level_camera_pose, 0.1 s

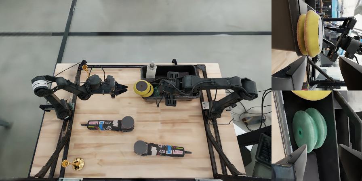R 177 876 420, -21 87 45, 9 -45 89, 41. L -67 877 419, 99 10 6, 10 -99 -6, 42. Camera 1040, -1 91 42, 100 1 0
R544719355479587545509455589041 L483719355599510506510401494042

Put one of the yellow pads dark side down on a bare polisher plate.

L484720356599510506510401496041
